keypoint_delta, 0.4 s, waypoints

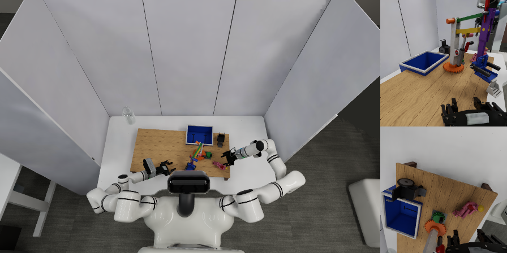R 234 1297 486, -47 88 9, 21 21 -96, 43. L -91 1381 471, 78 45 43, 48 0 -88, 41. Camera 1510, 2 87 48, 100 -2 0

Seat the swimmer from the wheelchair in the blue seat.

R524533465519495536463484526 L500500500502500496498500504
